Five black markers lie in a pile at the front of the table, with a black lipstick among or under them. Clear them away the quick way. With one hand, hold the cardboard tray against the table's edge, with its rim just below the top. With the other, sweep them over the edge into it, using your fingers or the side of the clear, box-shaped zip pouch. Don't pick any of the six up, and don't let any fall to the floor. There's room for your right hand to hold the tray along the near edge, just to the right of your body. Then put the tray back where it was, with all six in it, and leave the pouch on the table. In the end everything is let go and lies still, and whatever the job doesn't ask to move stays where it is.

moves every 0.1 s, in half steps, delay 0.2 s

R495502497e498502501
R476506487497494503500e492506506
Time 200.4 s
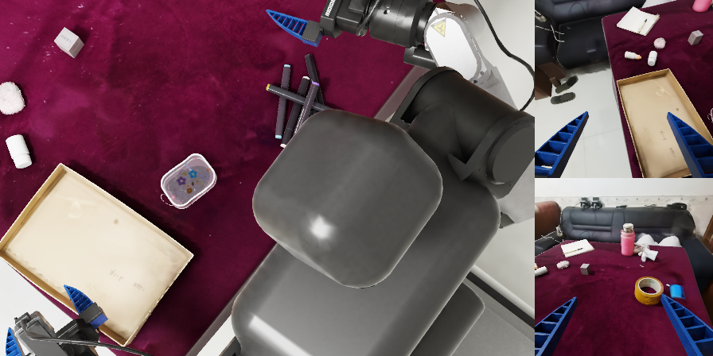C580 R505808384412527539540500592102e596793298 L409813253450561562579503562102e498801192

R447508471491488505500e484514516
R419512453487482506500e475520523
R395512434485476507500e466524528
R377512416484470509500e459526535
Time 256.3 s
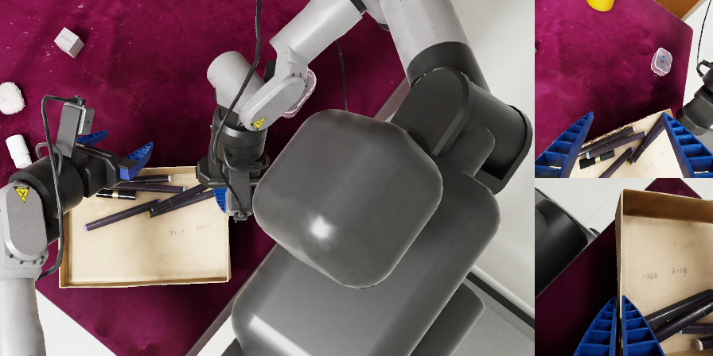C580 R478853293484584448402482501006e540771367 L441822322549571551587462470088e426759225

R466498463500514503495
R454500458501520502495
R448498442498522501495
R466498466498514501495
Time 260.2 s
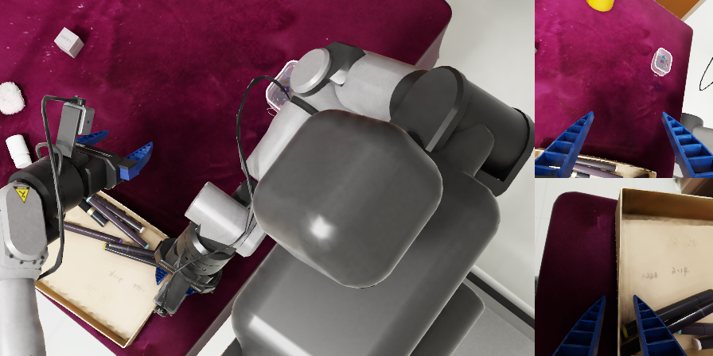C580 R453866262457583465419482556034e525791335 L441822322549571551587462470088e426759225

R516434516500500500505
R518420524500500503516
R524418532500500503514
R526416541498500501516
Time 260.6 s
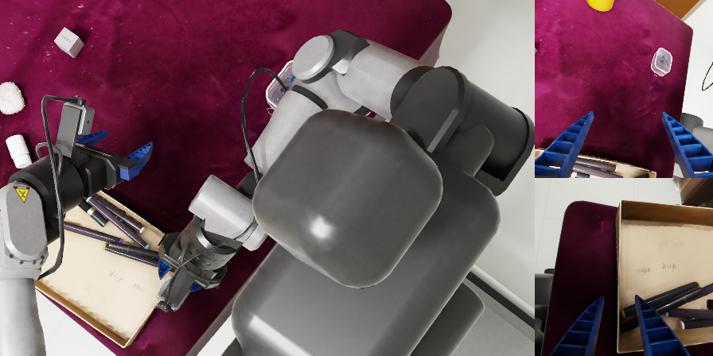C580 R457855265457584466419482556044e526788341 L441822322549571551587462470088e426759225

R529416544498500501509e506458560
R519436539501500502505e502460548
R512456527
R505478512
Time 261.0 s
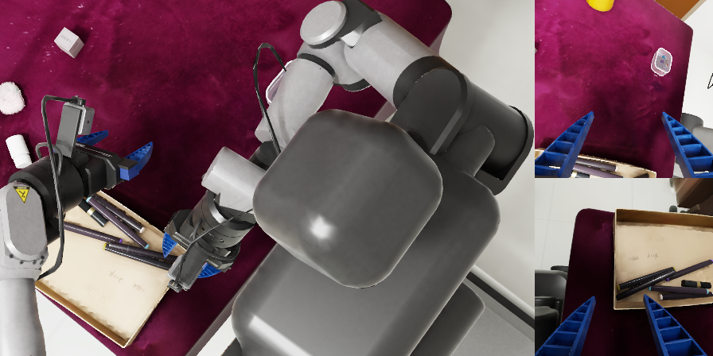C580 R463839273457584466419482556059e528783350 L441822322549571551587462470088e426759225

R500492503
hold
hold
hold
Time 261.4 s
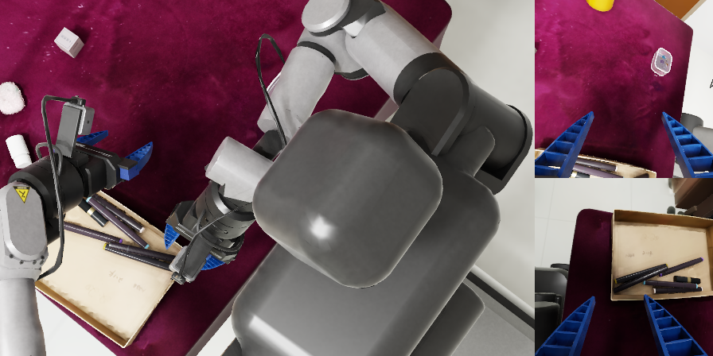C580 R463837275457584466419481556060e528780353 L441822322549571551587462470088e426759225

hold
hold
hold
hold
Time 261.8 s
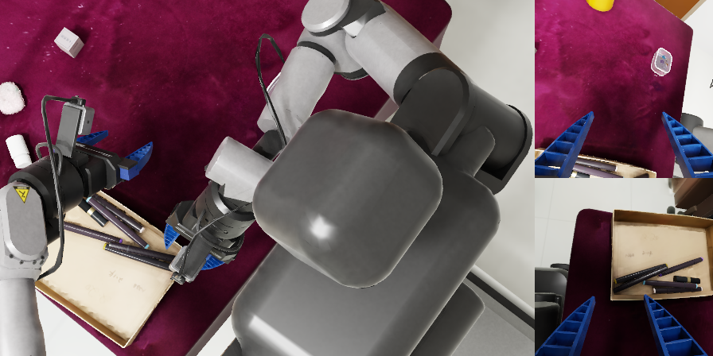C580 R463837275457584466419481556060e528780353 L441822322549571551587462470088e426759225

hold
hold
hold
hold
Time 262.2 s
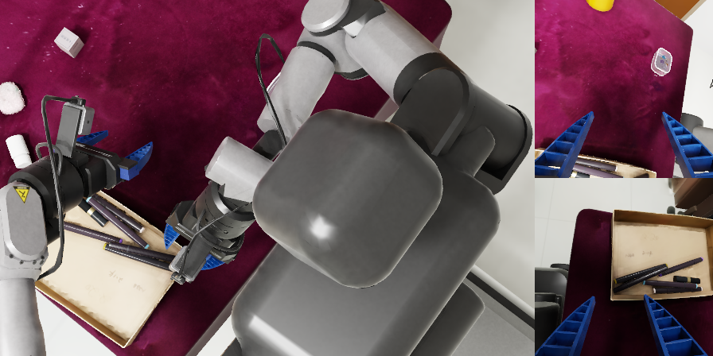C580 R463837275457584466419481556060e528780353 L441822322549571551587462470088e426759225

hold
hold
hold
hold
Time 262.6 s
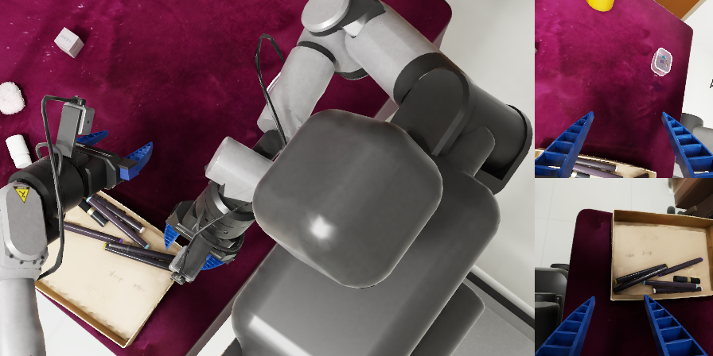C580 R463837275457584466419481556060e528780353 L441822322549571551587462470088e426759225

done
